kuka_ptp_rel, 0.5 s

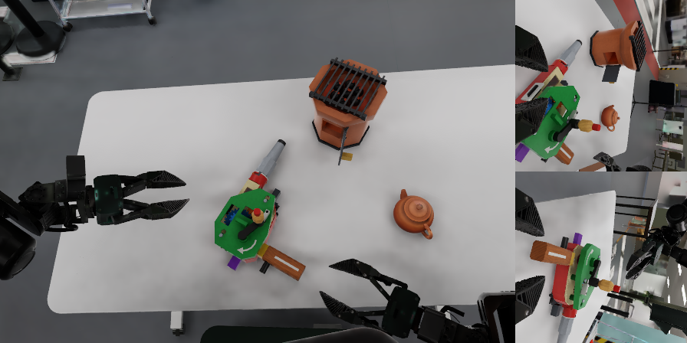R joints -66 -58 138 -100 -24 -46 -26, 280 -67 79, 41 89 -20, 91 -38 20, 49. L joints -73 74 -108 -90 63 -23 -45, 436 219 149, 25 -88 -39, -96 -28 3, 34. Camera 155 -3 854, 42 9 -90, 3 -100 -9

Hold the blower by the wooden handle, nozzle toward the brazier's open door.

R: PTP_REL {A1 3.74, A2 2.50, A3 -0.23, A4 1.80, A5 -5.79, A6 -2.44, A7 -0.48}
R: GRIP(49.7)
L: GRIP(34.4)
